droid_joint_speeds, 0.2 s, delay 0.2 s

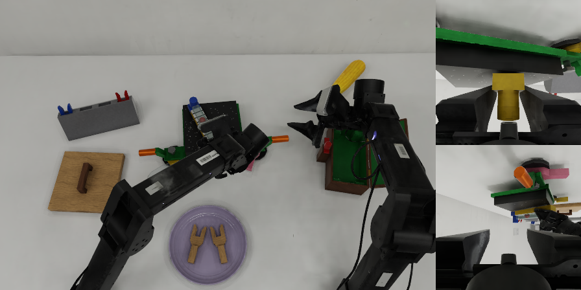R joints -5 109 90 -39 -58 -56, 456 -203 151, 34 83 -44, -92 38 0, 54. L joints -47 130 111 -51 -50 -64, 433 19 82, 70 36 -61, -44 90 3, 32. Camera -18 -20 885, 47 2 -88, 1 -100 -2

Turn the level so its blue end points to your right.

[0.00, 0.00, 0.00, 0.00, 0.00, 0.00, 0.39, 0.28, -0.60, -1.00, 1.13, 0.86, 1.21, 1.00]
